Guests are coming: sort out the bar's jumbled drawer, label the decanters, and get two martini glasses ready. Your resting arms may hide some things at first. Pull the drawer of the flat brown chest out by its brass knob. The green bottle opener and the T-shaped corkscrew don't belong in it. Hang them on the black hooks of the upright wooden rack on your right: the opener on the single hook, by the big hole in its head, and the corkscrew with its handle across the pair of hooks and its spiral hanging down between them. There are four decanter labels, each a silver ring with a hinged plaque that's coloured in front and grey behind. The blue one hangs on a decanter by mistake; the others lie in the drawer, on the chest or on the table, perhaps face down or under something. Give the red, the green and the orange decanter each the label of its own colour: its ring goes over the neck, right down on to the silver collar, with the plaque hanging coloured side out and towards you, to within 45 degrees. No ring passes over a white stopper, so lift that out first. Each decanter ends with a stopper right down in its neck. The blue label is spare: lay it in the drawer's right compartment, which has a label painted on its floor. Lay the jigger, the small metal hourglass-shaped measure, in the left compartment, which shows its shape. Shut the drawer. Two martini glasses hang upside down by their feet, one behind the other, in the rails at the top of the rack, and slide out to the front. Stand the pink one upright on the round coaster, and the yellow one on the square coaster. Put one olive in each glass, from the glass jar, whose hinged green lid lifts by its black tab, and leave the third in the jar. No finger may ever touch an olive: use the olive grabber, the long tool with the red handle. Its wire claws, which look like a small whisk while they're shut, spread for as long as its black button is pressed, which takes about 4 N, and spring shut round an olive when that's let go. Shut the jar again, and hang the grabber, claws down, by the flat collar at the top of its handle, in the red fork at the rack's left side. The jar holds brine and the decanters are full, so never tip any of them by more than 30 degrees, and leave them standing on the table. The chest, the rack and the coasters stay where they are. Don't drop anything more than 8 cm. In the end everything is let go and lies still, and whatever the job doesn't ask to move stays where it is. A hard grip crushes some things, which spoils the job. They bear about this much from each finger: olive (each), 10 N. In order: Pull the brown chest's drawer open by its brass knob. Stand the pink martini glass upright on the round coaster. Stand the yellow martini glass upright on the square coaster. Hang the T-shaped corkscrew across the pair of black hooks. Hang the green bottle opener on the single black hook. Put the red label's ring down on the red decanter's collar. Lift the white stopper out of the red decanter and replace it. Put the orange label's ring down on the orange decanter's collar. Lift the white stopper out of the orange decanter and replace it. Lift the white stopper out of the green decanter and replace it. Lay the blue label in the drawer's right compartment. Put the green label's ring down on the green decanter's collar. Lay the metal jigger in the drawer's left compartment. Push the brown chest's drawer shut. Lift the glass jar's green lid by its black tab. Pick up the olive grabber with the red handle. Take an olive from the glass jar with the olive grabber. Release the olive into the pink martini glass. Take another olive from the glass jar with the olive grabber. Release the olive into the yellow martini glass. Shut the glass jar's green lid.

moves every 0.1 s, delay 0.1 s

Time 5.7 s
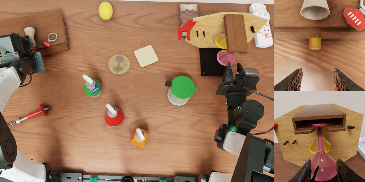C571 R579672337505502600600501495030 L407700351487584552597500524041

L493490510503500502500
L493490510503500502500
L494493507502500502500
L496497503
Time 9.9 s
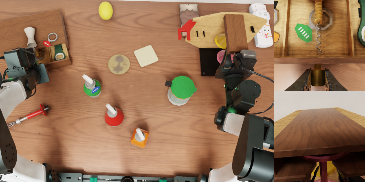C571 R579671351505501600600501495030 L408708344484582555597502525018

L517496466
L515496471
L514495474
L514496475
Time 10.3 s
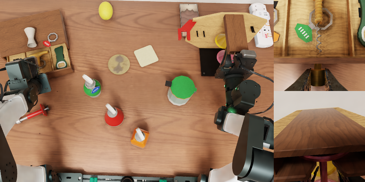C571 R579671351505501600600501495030 L411708335484582555597502526018

L512495480
L510495486
L509495490502502500490
L508495492502502500523
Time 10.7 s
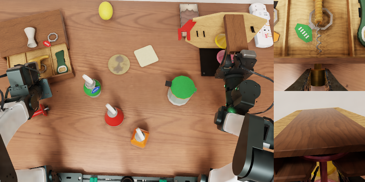C571 R579671351505501600600501495030 L412708331484582555597502526018

L508495492502502500523
L508495492502503500518
L508499491500504501500
L507501493499504501500
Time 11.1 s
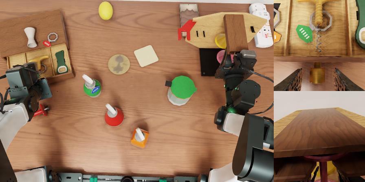C571 R579671351505501600600501495030 L412706330484581556596500527040

L505502496499503500500
L505496492
L505489489
L503479492499502500500
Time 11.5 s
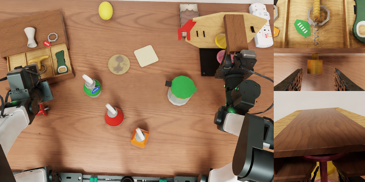C571 R579671351505501600600501495030 L414705327485582556597501526040

L501474497499501500500
L494471516496501499500
L487463537497501499500
L486468540498501499500
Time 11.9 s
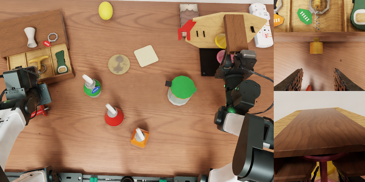C571 R579671351505501600600501495030 L415700325486586549597501525040

L486478538495500498500
L484483534493500498500
L483481538494499498500
L486485528
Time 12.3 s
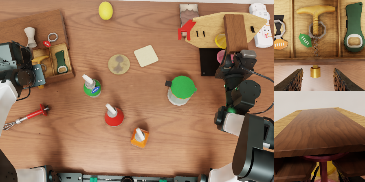C571 R579671351505501600600501495030 L412692335488590542597502524040

L487488525498499499531
L488491520497499498531
L487491522497499498514
L488492520498500499500
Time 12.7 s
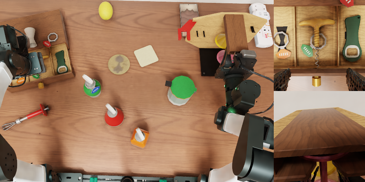C571 R579671351505501600600501495030 L411689341489592538597502525070

L489493519498500499500
L490495516
L489496515499499499500
L489497514498499499500
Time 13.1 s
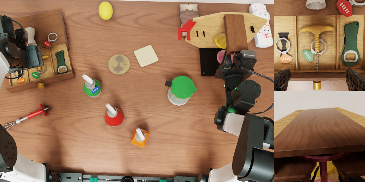C571 R579671351505501600600501495030 L409686345490593535597501525070

L489497515
L490498513
L491499510
L492500507
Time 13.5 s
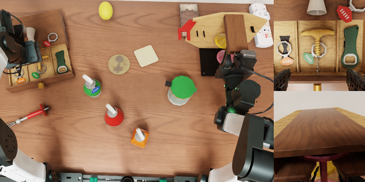C571 R579671351505501600600501495030 L409685347490594533597502525070

L492501507
L492501507
L492501507
L494502505
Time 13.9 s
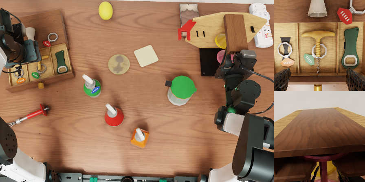C571 R579671351505501600600501495030 L408685348490594533597501525070

L497501502
hold
hold
hold
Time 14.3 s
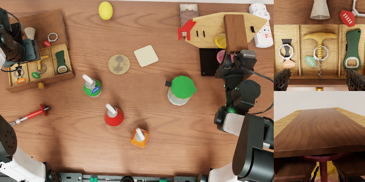C571 R579671351505501600600501495030 L407685349490594533597501525070

hold
hold
R500500500500500500469 L514496498502501495500
R500500500500500500469 L529491496505503491500
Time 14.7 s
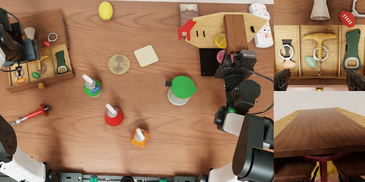C571 R579671351505501600600501495020 L407685349491594533597501525070

R500500500500500500491 L541487494508503487500
R500500500500500500493 L548482489511503484500
R500500500500500500493 L550479489511504484500
R500500500500500500493 L551479488511504483500
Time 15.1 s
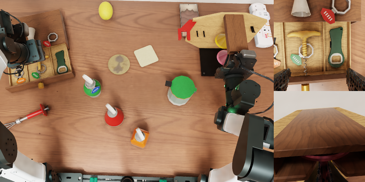C571 R579671351505501600600501495008 L415683348502592539597489522070

L552482488510504483500
L550485487509503483500
L550484486509503483500
L551484485509503482500
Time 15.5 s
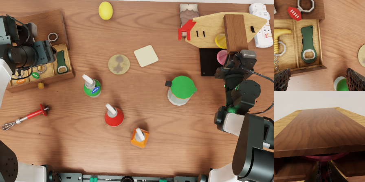C571 R579671351505501600600501495008 L428677346517585549595472515070

L549485485508504483500
R502498498 L550484484507504483515
R504496497 L550485483507504482515
R505495496501500500493 L548486483507504483508
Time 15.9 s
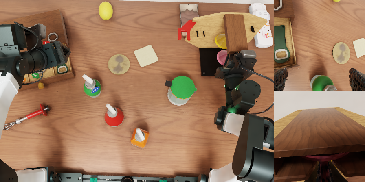C571 R579671351505501600600501495008 L441671344531576557590457508081

R504494493 L547486482506504482500
R505493489502501499493 L548487481506504482500
R505492487 L546488481505503483500
R504492479 L546489480505503482500
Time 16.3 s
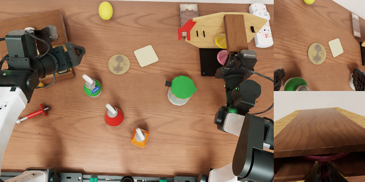C571 R579671351505501600600501495008 L455666342545563563582444498085

R504492472 L546489480505503482500
R504494470 L542491480503503483500
R504495467 L542491480503504483500
R503496464 L542490481504503483500
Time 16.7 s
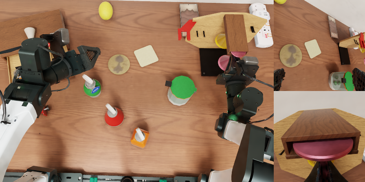C571 R579670345505501600600501495008 L468660339557548567572432488085

R503495465 L540493480503503484500
R498494470502499504493 L539493480502503484500
R494494474501497508493 L538492482503502484500
R492496477500497511493 L535494483503501485500
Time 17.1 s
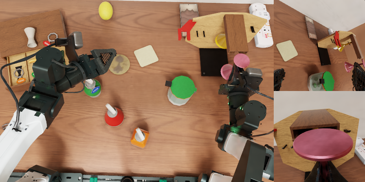C571 R580669336506500600600503494008 L482654336568531566559423476085

R490496481500497514493 L534495483502501485500
R488496485500497517493 L534497485502500485500
R487497487500497518493 L532500487501500487500
R485496488500497519493 L533506489499500487500
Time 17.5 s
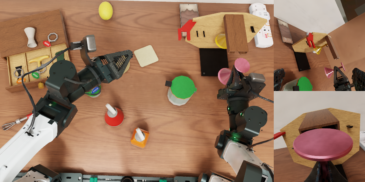C571 R577667332505501600599516495008 L495646331576511565543418463085

R483496489500497521493 L533505490500500487500
R485496490500497519493 L529506491499500489500
R486496491499498521493 L523510497497499492500
R484497491498498524493 L520509502497499494500
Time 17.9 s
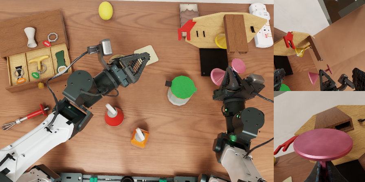C571 R572665330500501600595532500008 L506643329578497562531415457085

R481493492499499526493 L519507507497498496500
R482491493499499528493 L518500510498499497500
R483490495498500528493 L512492506500499497500
R483487497498501529493 L506490501501499497500
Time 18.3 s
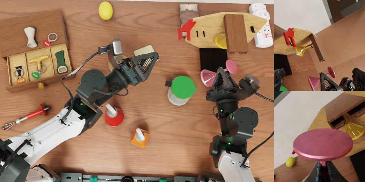C571 R564665329494506600582557501008 L512648332578498562529413460085

R483482500500501528493 L504493497500499497500
R484476503501502528493 L504494497
R484475505501502529493 L504494497
R483476505500502529493 L503494497
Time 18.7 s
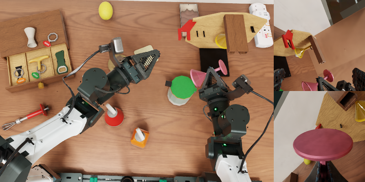C571 R556664329490509599563577499008 L513647332578497563529413460085

R483475506500502529493 L502495497
R482475507499503529493 L501496498
R482475509499503529493 L500497499
R482476510498503529493 L500497499
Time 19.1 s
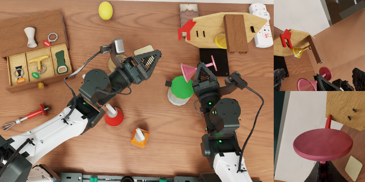C571 R547660331486510599540592496008 L514646332577496563528412460085

R483479512497503529493 L500498499
R482479513497503529493 L500498499
R482479513497503528493 L500498499
R485481512497503525493 L500498499
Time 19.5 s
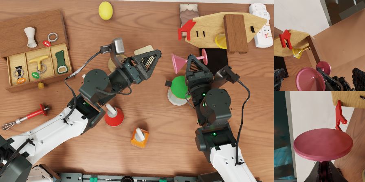C571 R540656335484511598517598492008 L514646332577496563528412461085

R489483510498503521493 L499498499
R492484509499503518493
R494486508499502514493
R495487507499502512493
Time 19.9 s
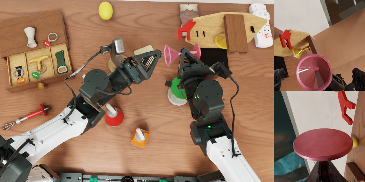C571 R534653339482512598493599487008 L514646332577496563528412461085

R496487507500502510493
R496487506501502509493
R496487506501502508493
R496487506501501508493
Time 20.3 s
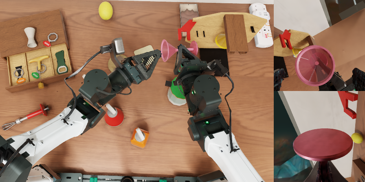C571 R532652341482512598484597485008 L514646332577496563528412460085

R498488505501501506493
R500490503501501504493
R501491501
R501491501
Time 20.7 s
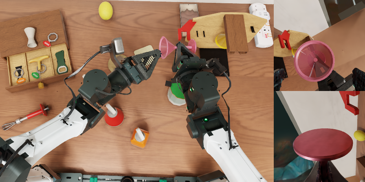C571 R531651342481513597479596484008 L514645332577495563527412460085

R501491501
R501490501
R501492500
R501494500
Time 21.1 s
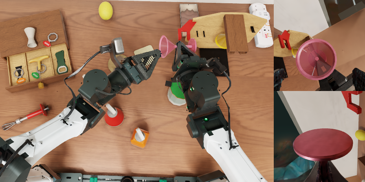C571 R531650342481512598478596484008 L514645332577495563527412460085

R501497499
R501497499
R501497499
R500497499
R500497499
R500497499
hold
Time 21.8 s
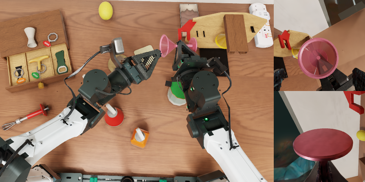C571 R531650342482511598478596485008 L514645332577495563527412460085

hold
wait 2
L505500504
L510499508500500501500
L515498512
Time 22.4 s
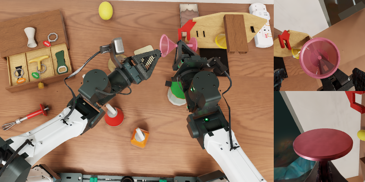C571 R531649342482511598478596485008 L514645332577495563527412460085

L519500513501499501500
L519507512
L515510511499499503500
L512508511499499503500
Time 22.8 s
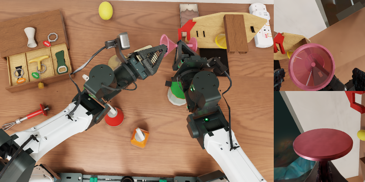C571 R531649342482511598478596485008 L518643334577493563526413459085

L512507511
L512507511
L513509510
L513509510
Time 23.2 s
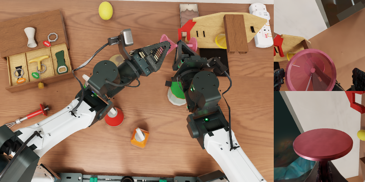C571 R531649342482511598478596485008 L520642336577494563527413459085

L511509508
L508509506
L507510505
L507510505
